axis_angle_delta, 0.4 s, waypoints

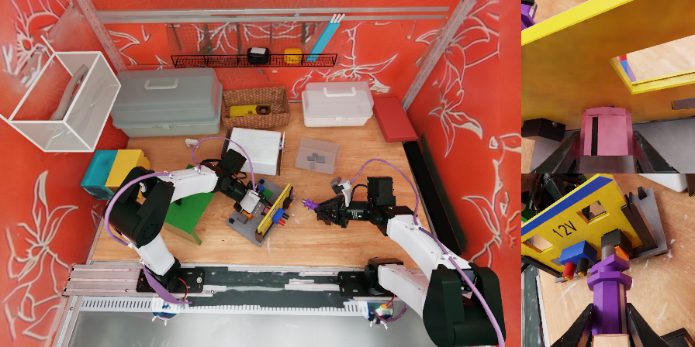R 200 -148 97, 23 87 -43, 73 -45 -51, 21. L 211 17 67, -26 -78 -56, -77 52 -37, 33. Camera -117 12 845, 51 3 -86, 2 -100 -2

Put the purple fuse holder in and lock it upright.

right position: 0.2 4.0 1.0; rotation: 0.50 0.83 -0.24 14.8; gripper: 0.0
left position: 0.0 0.0 0.0; rotation: 0.65 -0.43 0.63 0.1; gripper: 0.0
